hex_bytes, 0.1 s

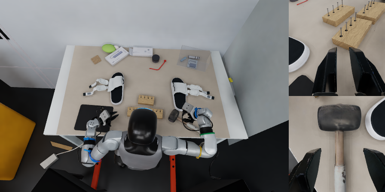R 275 938 369, -40 88 25, 54 1 84, 57. L -161 957 390, 78 28 56, 55 12 -83, 16. Camera 1037, 2 88 48, 100 -2 0

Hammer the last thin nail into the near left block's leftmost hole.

done
